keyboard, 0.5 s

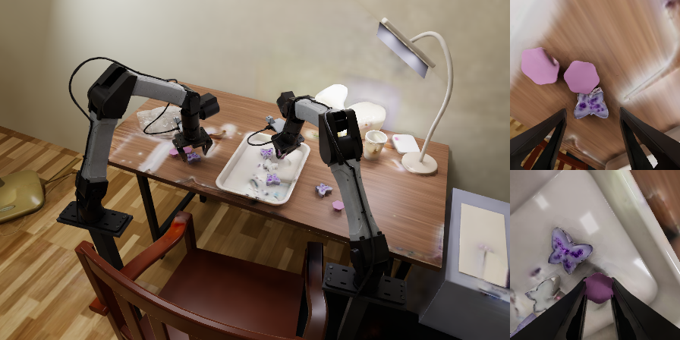R 110 848 1054, -17 96 22, 81 1 58, 32. L -201 842 1033, -3 100 9, 88 -2 48, 74. Camera 872, 1 66 75, 100 -2 0

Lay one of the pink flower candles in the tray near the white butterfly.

R> d2 r2 w2 x10 L> r3 w1
